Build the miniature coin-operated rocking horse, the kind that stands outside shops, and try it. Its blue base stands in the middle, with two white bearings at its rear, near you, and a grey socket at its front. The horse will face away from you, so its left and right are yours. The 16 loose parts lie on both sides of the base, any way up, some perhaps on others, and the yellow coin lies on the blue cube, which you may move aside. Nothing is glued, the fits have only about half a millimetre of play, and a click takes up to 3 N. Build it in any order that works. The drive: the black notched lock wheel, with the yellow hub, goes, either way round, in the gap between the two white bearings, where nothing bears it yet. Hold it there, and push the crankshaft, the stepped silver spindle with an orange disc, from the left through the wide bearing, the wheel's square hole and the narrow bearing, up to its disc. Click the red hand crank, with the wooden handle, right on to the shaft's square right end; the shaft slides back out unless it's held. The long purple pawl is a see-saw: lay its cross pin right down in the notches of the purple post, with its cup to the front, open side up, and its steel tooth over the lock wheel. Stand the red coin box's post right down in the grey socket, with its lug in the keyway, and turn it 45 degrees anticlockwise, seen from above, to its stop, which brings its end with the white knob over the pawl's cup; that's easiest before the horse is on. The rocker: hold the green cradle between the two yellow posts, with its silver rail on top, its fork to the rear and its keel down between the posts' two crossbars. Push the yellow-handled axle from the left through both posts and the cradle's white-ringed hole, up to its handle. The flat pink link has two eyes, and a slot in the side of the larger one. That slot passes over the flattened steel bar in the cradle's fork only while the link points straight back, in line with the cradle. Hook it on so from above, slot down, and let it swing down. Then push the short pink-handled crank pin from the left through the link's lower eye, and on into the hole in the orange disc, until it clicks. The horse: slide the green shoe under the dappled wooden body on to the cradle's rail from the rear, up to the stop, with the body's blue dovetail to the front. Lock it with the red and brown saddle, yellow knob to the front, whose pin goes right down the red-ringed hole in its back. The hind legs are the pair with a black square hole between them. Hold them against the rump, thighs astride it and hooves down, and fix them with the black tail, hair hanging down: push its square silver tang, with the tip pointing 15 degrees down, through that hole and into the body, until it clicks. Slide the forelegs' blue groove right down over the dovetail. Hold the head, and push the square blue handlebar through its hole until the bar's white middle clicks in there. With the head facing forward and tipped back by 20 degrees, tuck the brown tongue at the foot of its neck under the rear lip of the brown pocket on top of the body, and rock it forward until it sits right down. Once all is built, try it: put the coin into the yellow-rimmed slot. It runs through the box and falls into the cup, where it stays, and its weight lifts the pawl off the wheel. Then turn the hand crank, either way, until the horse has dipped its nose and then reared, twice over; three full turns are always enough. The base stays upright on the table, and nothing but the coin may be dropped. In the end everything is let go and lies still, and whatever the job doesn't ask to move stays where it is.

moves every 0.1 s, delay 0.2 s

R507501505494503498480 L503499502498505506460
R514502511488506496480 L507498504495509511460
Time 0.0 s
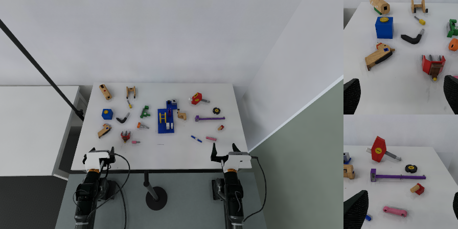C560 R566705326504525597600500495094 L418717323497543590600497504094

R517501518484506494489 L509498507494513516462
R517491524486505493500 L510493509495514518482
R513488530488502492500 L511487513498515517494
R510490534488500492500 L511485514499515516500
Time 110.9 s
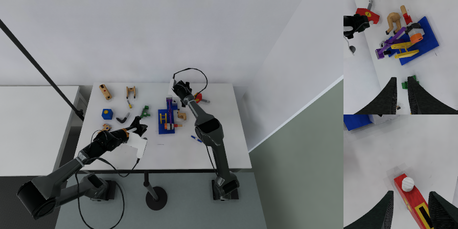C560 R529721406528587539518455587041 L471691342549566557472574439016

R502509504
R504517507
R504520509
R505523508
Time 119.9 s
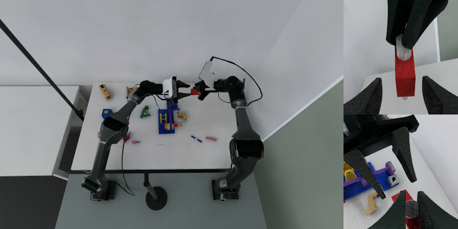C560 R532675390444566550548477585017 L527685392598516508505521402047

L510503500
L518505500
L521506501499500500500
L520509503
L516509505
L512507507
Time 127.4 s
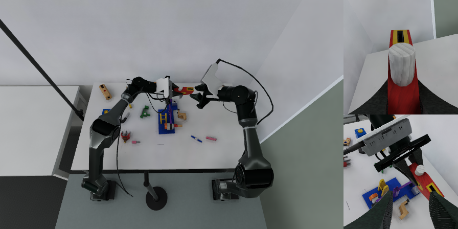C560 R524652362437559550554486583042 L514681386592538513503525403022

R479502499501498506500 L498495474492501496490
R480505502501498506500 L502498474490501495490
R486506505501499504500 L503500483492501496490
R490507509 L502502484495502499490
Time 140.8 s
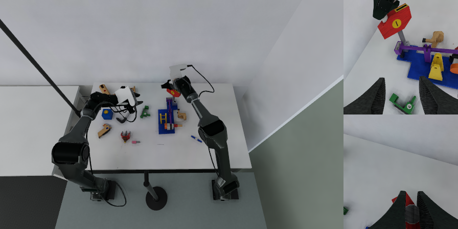C560 R501700416478575563596504529017 L463689381569556545540522411040

R504486502507499496490
R504486502507499496490
R504486502506499496490
R504486502506499496490
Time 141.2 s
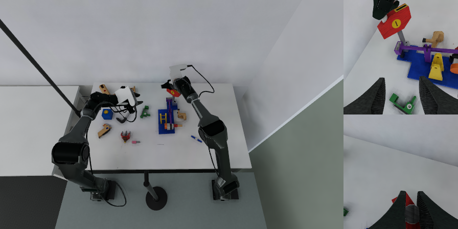C560 R501700417478574563596504529017 L463689381569556545540522411040

R504486502505499497490
R504487502505499498490
R502488501504499500490
R500490501
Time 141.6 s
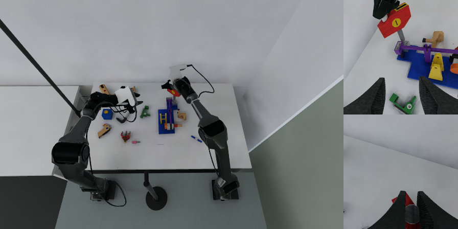C560 R502700417480573565596500529017 L463689381569556545540522411040

R500494501
R500498501
hold
hold
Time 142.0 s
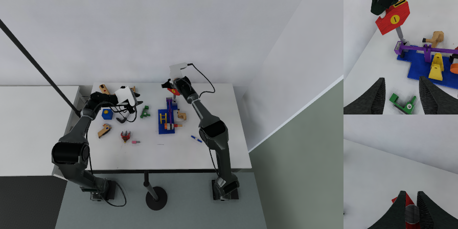C560 R502697417479571567595500530017 L463690381569556545540522411040

R501502501
R501505501
R501507501
R502509500
R502506500
R502504500
R502501500
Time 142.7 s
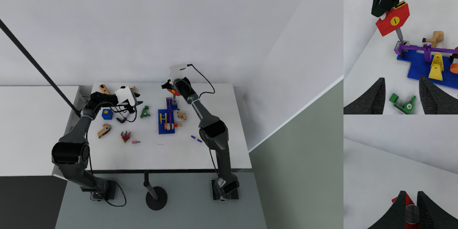C560 R502699417479571567595500531017 L463690381569556545540522411040

R503501500
R503502500
R502502500
R502502501
R502501501
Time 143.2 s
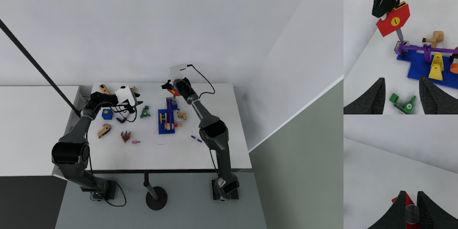C560 R502699417479571567595500531017 L463690381569556545540522411040

hold
hold
hold
hold
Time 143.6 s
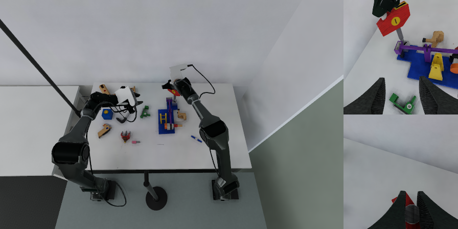C560 R502699417479571567595500530017 L463690381569556545540522411040

hold
R499501499
R499501498
R499501498
R499500498
R498499499
R498499499
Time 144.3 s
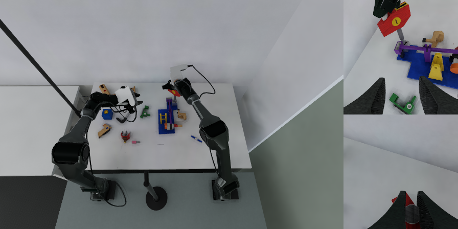C560 R503700417479571567595500530017 L463690381569556545540522411040

R498499499
R498499499
R498499499
R498499499
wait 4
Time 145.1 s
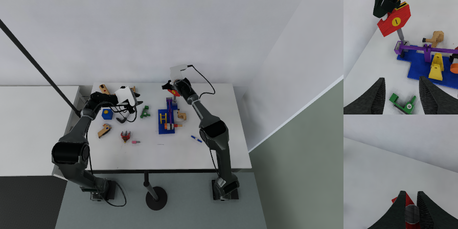C560 R502700417479571567595500530017 L463690381569556545540522411040

hold
R500501500
R500502501
R500503501
R500504501
R500504501
R500503501
R500503500
R500503500
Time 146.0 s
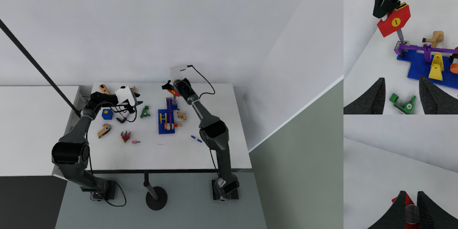C560 R502700417479571567595500530017 L463690381569556545540522411040

R500503500
R500502500
R500502500
R500502500
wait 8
R501501500
R502500499
R501502499
R500501500
hold
R501498500
R501498500
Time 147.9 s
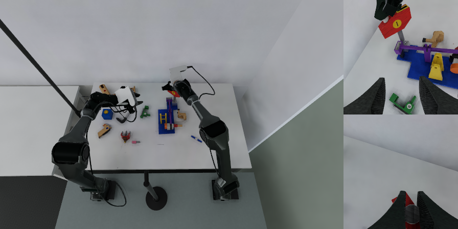C560 R502702417479571567595500530017 L463690381569556545540522411040

R501498500
R501497500
R501497500
R501498500
R501497500
R501498500
R501498500
R500498500
R500498500
R500498500
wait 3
R500502500
R500506500
R500507501
R500510501
R500512501
R500512501
R500512501
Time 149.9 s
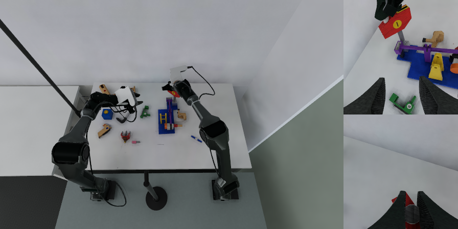C560 R502703417479571567595500530017 L463690381569556545540522411040

R500513501
R500512501
R500510501
R500508501
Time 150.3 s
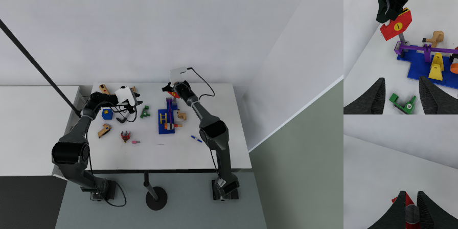C560 R502705416479571567595500530017 L463690381569556545540522411040

R500507501
R500507501
R500506501
R500505501
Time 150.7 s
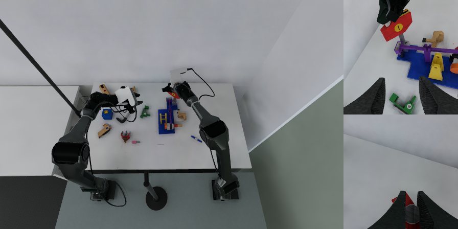C560 R502705416479571567595500530017 L463690381569556545540522411040

R500503501
R500502501
hold
hold
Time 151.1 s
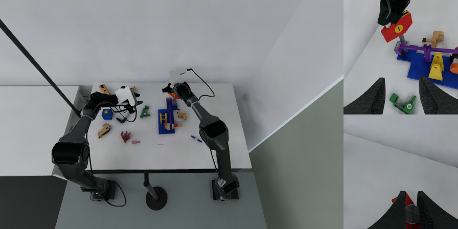C560 R502707417479571567595500530017 L463690381569556545540522411040

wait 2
R500499500500495500490
R498499499500489500490
R498499497500484499490
R498499496501483499490
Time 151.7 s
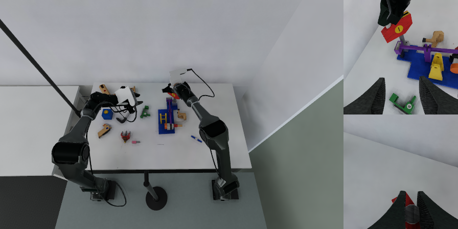C560 R502707416476572566594500534017 L463690381569556545540522411040

R497499495501482499490
R497499495500482499490
R497499495500480500490
R497499495500479500490
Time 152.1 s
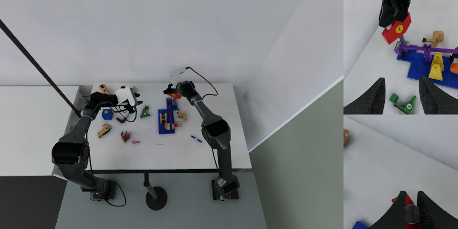C560 R501707415464572560586500551017 L463690381569556545540522411040

R497499493500477500490
R497499492500476500490
R497499491500474500490
R498498491500473500490
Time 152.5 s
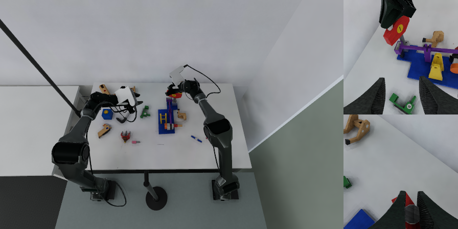C560 R500707413452572550572499570017 L463690381569556545540522411040

R498498490500473500490
R499498490500473501490
R500498492500481502490
R500497494500488502490
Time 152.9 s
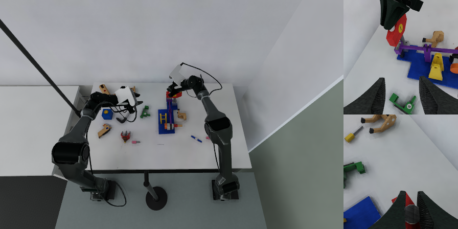C560 R499707410441573535550499586017 L463690381569556545540522411040

R501497497500494502490
R501497498500496503490
R501497498500496503490
R501497498500497503490
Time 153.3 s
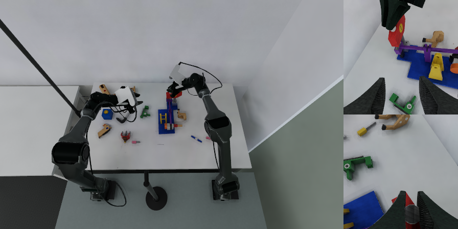C560 R499707410439573531544499590017 L463690381569556545540522411040

R500497498500497502490
R500498498
R499498498
R499498498
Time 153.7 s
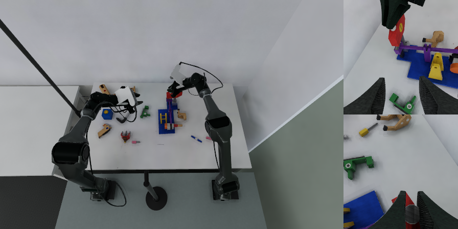C560 R499707410437572530542500591017 L463690381569556545540522411040

R498498498
R499498498
R498499498
R498499498
R499499498
R499499498
R499499498
R499499498
R499499498
R499499498
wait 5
R499499499499500500520
R499499499499500500520
